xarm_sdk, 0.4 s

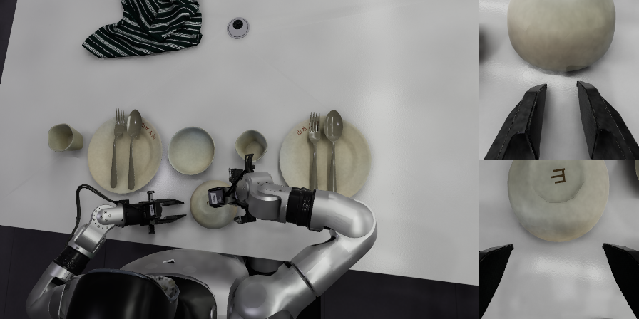R 178 -48 53, -9 41 -91, 99 16 -2, 78. L 152 94 9, 15 -80 -58, -98 -19 2, 24. Camera 145 -202 850, 15 18 -97, 4 -98 -18
right.set_servo_cartesian([178.5, -47.5, 52.7, -178.6, -24.6, 98.9])
right.set_gripper_position(850)
left.set_servo_cartesian([151.6, 94.1, 9.3, 178.5, -54.7, -77.9])
left.set_gripper_position(266)

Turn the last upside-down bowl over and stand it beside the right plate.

right.set_servo_cartesian([177.3, -43.8, 10.4, -178.9, -23.0, 98.9])
right.set_gripper_position(849)
left.set_servo_cartesian([151.7, 88.3, 9.3, 178.1, -55.0, -77.9])
left.set_gripper_position(262)
